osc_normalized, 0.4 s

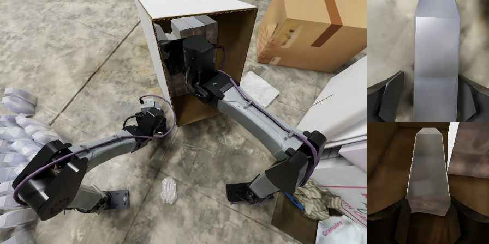R 472 25 345, 91 35 -23, -21 -8 -97, 49. L 333 103 22, 70 -3 -71, 5 -99 9, 74. Camera 54 -6 728, 37 -4 -93, -5 -100 3

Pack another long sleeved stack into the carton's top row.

[0.159, 0.065, -0.079, -0.010, 0.015, -0.006, 0.68, 0.001, 0.003, -0.002, 0.011, 0.007, -0.001, -0.45]
